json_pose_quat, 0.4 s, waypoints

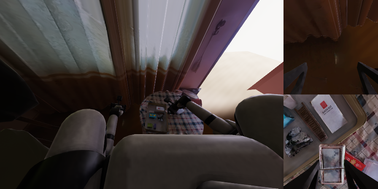R 474 -206 81, 18 18 -97, 71 -71 0, 43. L 529 283 78, 71 14 -69, -3 -97 -22, 89. Base. Camera 65 61 722, 70 0 -72, 0 -100 0
{"right": {"position": [0.474, -0.206, 0.081], "rotation": [0.049, -0.916, -0.380, -0.120], "gripper": 0.043}, "left": {"position": [0.529, 0.283, 0.078], "rotation": [0.099, -0.917, 0.055, -0.382], "gripper": 0.089}, "base": [0.000, 0.000, 0.000]}

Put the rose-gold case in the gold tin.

{"right": {"position": [0.525, -0.103, 0.081], "rotation": [0.073, -0.812, -0.569, -0.108], "gripper": 0.038}, "base": [0.000, 0.000, 0.001]}
